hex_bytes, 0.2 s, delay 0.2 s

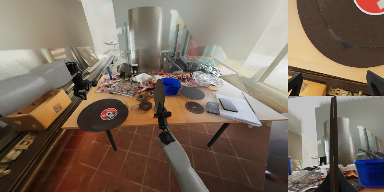R 105 407 475, -6 -53 85, 99 8 12, 6. L -422 374 549, -3 99 17, 17 17 -97, 90. Base. Camera 532, -1 58 81, 100 1 0

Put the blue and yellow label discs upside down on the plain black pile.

860A6F85769C7FD943FFF800800800800800800029800800800
